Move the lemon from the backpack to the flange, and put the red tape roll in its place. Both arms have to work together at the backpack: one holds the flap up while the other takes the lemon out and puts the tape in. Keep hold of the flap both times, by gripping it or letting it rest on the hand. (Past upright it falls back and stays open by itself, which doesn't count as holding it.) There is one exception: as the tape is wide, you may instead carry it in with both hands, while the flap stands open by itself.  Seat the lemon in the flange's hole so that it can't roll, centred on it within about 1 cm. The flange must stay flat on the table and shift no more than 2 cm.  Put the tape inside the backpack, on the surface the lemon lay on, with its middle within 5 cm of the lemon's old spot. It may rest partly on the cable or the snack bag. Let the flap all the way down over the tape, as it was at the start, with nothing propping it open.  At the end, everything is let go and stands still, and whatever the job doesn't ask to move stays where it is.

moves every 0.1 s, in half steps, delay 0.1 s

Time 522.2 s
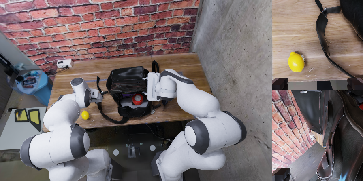C559 R508730400416534542499576436079e571636294 L412750378500600500600500503077e431635280

R497572435524514487500 L494488481498506498500
R499576441524514487500 L494488481498506498500
R498580451522512486500 L494488481498506498500
R495586457522512486500 L496488481498508498500
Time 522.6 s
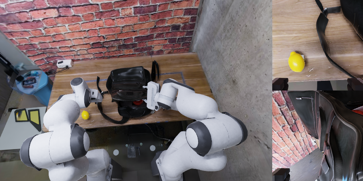C559 R509741391421532553498584445079e571636294 L411750378500600500600500503077e431635280

R492590469519508488500 L496488483500506498500
R489598477518508488500 L499490488
R489596487513504489500 L503494490
R491592493511502491500 L505496493
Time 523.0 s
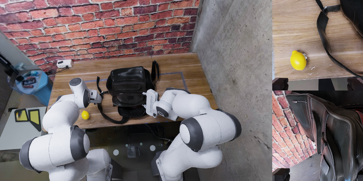C559 R508751386425529560497589454079e563636299 L410749376500600500600500501077e431635278

R490582499507500491500 L505498494
R492572503507500493500 L504498496
R491558505505500493500 L504498496
R491544507505500494500 L504498496
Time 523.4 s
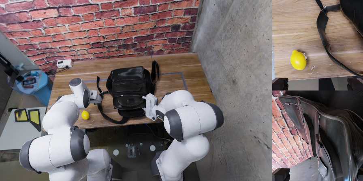C559 R508761385426528561498590456079e552637307 L410749376500600500600500500077e431635278

R491530507503498494500 L504498498
R489520507503498494500 L504498498
R503512490503498494500 L504498500
R516510470503498494500
